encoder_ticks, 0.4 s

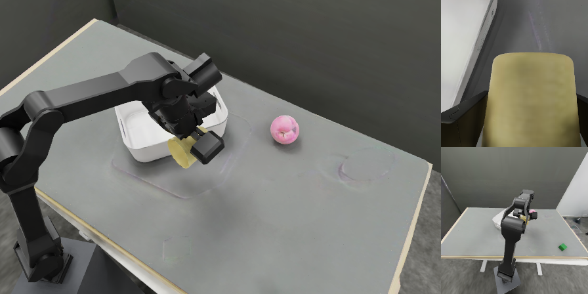R joints -40 106 93 -65 2 -5, 296 -257 140, 13 -14 -98, -58 -81 4, 64. Camera -120 -405 775, 55 11 -83, 19 -98 0
1590,3257,3101,1306,2065,1987,64

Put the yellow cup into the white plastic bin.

1759,3357,3268,1247,2077,1858,23
